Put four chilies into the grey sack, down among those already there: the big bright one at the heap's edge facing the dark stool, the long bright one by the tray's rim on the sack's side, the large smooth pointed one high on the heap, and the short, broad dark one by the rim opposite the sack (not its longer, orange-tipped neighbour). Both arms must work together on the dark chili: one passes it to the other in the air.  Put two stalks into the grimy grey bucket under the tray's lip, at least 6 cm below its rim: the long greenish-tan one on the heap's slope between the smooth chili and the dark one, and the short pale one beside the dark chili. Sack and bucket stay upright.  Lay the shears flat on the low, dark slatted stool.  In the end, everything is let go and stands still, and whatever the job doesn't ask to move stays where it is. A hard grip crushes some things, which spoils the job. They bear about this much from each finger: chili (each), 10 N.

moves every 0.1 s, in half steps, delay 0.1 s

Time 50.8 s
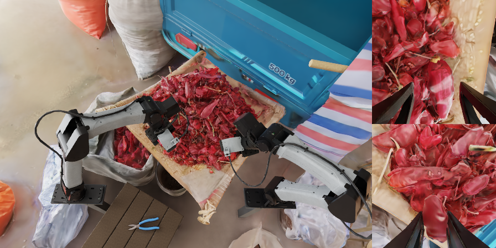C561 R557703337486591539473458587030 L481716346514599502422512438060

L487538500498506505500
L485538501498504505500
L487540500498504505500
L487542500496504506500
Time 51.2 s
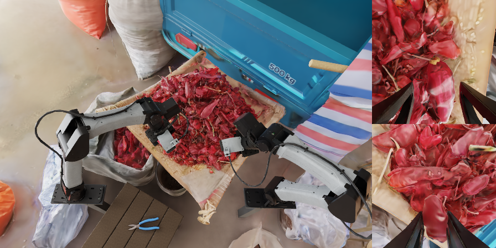C561 R557703337486591539473458587030 L481717346515599502422513439060

L487542500496504506500
L487542500496504506500
L485546499496502508500
L485546499495502508500
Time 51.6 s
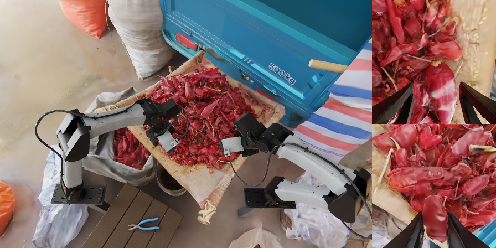C561 R557703337486591539473458587030 L482718346516599502422514440060

L485546499495502508500
L487548499495502508500
L485550499495502508500
L484552497495502510500
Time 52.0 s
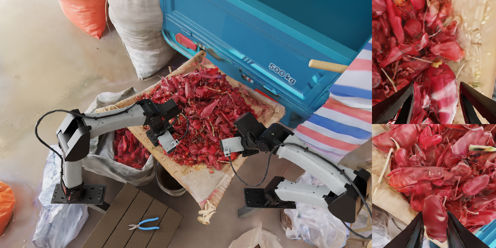C561 R557703337486591539473458587030 L482719346517599503422515440060

L484554497495502510500
L484554497495502510500
L484556497493502511500
L484556497493502511500
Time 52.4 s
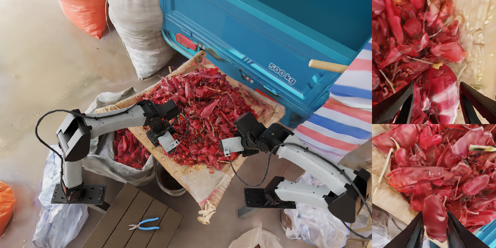C561 R557703337486591539473458587030 L482720346517598503422515440060

L486558497493502511500
L483558496493502511500
L483556494493502511500
L481554494493502511500
